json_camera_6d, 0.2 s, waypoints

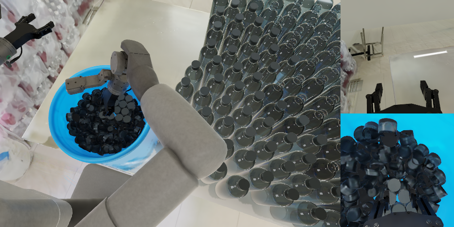R -233 -20 769, -48 43 77, -26 -90 35, 37. L -435 -313 735, 42 -75 51, 90 40 -17, 72. Camera 799, -1 -36 -93
{"right": {"position": [-0.233, -0.020, 0.769], "rotation": [-0.842, 0.030, -0.539, -0.257, -0.901, 0.350], "gripper": 0.037}, "left": {"position": [-0.435, -0.313, 0.735], "rotation": [0.080, -0.532, -0.843, 0.902, 0.398, -0.165], "gripper": 0.072}}

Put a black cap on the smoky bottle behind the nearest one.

{"right": {"position": [-0.237, -0.014, 0.772], "rotation": [-0.841, 0.029, -0.540, -0.258, -0.899, 0.353], "gripper": 0.036}, "left": {"position": [-0.435, -0.313, 0.735], "rotation": [0.080, -0.532, -0.843, 0.902, 0.398, -0.165], "gripper": 0.072}}
